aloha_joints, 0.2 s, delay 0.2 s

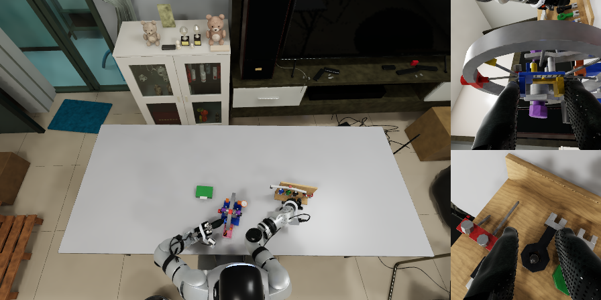R joints -59 17 -95 8 69 -13 -33, 362 -315 70, 55 -52 -65, 17 84 -52, 29. L joints -44 51 -106 15 39 5 73, 256 48 108, 37 -91 19, 29 -8 -95, 33. Camera 28 42 1169, 49 -1 -87, -1 -100 0
[-0.765, 0.882, -1.851, 0.254, 0.689, 0.086, 1.272, 0.43, -1.037, 0.289, -1.658, 0.136, 1.199, -0.220, -0.583, 0.37]

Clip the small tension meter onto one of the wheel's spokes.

[-0.761, 0.866, -1.852, 0.216, 0.703, 0.134, 1.237, 0.00, -1.037, 0.289, -1.658, 0.136, 1.199, -0.220, -0.583, 0.38]
